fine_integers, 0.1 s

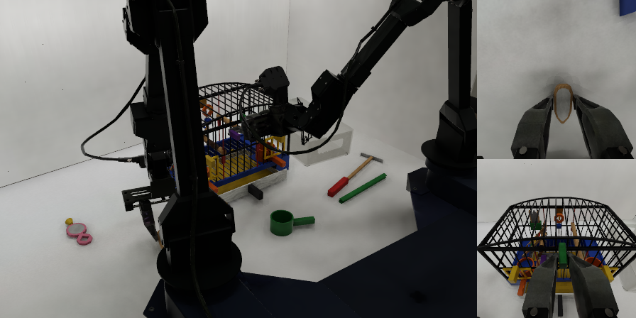R 327 -20 193, 95 2 -32, 2 -100 1, 12. L 259 235 38, -2 1 -100, -25 -97 0, 29. Camera -485 553 668, 72 -48 -50, -56 -83 0
32722,-1981,19291,-25543,-394,-18241,1202,25907,23502,3769,-31100,3995,378,2914

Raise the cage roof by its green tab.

32723,-1980,19291,-25543,-394,-18241,0,25846,23331,2888,-31134,3997,438,0
